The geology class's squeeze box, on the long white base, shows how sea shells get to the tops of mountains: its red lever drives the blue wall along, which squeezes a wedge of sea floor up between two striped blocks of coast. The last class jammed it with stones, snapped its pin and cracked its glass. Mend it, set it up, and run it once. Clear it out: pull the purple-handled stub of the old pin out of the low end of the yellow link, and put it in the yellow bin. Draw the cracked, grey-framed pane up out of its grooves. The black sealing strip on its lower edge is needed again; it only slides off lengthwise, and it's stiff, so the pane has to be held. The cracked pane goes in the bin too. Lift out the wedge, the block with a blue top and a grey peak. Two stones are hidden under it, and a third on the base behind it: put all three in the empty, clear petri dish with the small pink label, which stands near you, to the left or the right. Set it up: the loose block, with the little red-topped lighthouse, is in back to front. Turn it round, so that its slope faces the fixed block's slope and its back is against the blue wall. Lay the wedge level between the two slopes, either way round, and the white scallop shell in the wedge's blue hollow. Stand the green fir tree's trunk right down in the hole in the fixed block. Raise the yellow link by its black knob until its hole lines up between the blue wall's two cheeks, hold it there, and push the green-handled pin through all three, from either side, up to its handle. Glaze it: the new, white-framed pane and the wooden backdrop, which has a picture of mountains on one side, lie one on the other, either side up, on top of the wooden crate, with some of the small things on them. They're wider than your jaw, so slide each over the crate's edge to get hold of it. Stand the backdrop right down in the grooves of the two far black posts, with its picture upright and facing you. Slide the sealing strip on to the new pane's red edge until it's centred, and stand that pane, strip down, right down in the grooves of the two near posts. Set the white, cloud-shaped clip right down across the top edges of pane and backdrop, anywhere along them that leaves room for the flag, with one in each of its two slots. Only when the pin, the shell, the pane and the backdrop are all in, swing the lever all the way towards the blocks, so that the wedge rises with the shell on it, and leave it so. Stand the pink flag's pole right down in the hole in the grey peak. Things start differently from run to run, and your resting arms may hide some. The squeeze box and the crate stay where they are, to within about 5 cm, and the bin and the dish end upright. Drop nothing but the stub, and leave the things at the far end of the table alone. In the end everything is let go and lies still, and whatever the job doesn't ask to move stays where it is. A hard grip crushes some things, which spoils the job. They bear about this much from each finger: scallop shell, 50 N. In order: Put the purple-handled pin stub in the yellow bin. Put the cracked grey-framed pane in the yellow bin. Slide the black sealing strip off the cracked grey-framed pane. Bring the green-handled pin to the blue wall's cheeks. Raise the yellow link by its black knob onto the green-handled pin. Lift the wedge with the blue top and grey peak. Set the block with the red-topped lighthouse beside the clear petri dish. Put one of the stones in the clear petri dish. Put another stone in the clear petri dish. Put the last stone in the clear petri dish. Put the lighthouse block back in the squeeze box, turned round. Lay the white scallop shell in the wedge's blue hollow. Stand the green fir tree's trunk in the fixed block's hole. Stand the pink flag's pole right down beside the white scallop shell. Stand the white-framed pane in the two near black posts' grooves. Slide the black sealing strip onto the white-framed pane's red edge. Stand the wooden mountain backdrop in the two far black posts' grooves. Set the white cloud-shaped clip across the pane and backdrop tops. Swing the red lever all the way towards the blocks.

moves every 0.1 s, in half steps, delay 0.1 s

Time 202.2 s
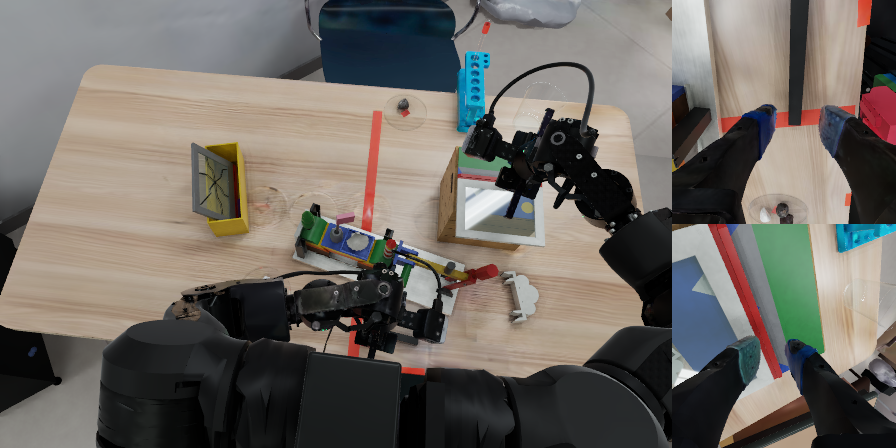C567 R572670340503591540536461585026e591614270 L522702285510600499473501404030e463648277

R492468469524492504505
R492458463537490505500
R502470465527494501500
R495474462526492503500
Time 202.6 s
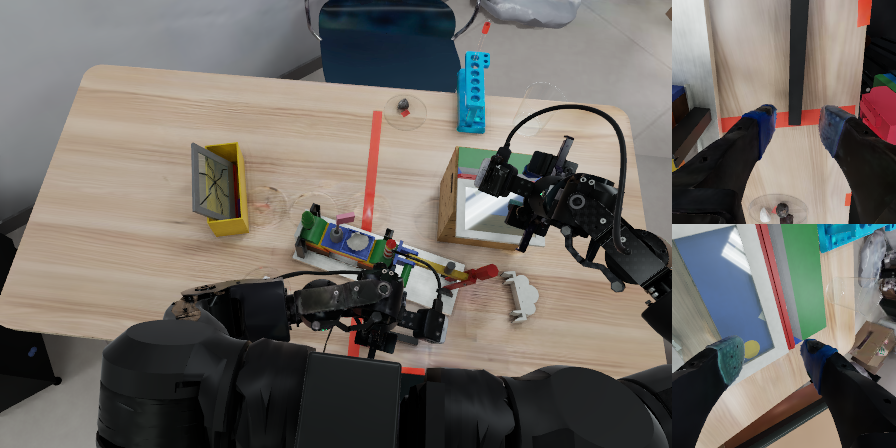C567 R574666330501584555533448579039e598611255 L522702285510600499473501404030e463648277

R491464454536490507500
R500476458523494502500
R497482456525490503500
R494482447535488504500
